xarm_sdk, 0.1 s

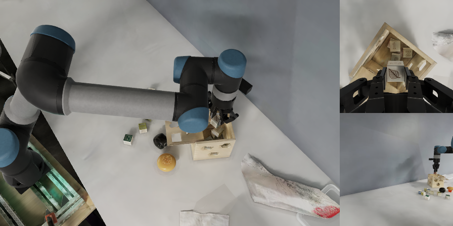R 570 -467 194, 0 1 -100, -8 -100 -1, 28. Camera 56 -717 1089, 39 36 -85, 68 -73 0
arm.set_servo_cartesian([570.1, -467.4, 194.1, -179.5, -0.1, -4.6])
arm.set_gripper_position(278)

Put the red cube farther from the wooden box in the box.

arm.set_servo_cartesian([569.7, -466.4, 182.6, -179.5, 0.5, -4.6])
arm.set_gripper_position(117)
